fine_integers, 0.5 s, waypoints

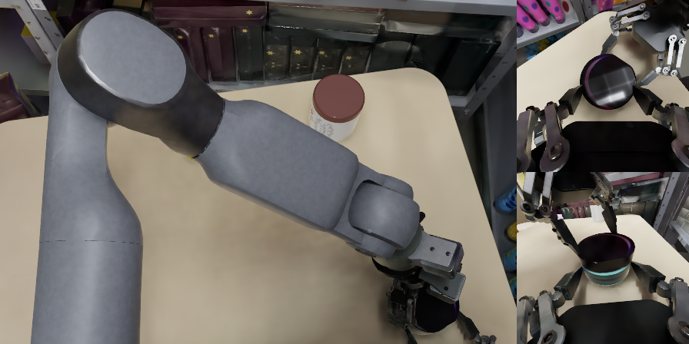R 233 -190 23, 82 43 -37, 47 -88 1, 88. L 255 -173 50, -16 -46 -88, -94 33 0, 83. Camera 97 78 928, 36 5 -93, 14 -99 0
23253,-18993,2305,-23333,-5876,-15816,8820,25479,-17266,4985,15599,-22057,4046,8278

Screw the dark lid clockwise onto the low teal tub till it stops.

23215,-18919,2329,-23332,-5881,-15795,7858,25756,-17461,4982,11036,-24325,2788,6850
